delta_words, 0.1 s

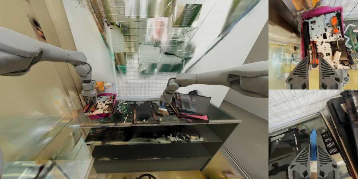R 294 494 665, 3 90 43, 95 10 -29, 26. L -393 396 575, -18 96 20, 98 17 7, 47. Base. Camera 572, -1 41 91, 100 2 0

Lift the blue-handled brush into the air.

R left 13 up 10 away 11 tipaway 3 ccw 3 close 26 L right 0 tipaway 0 open 2 B500500500
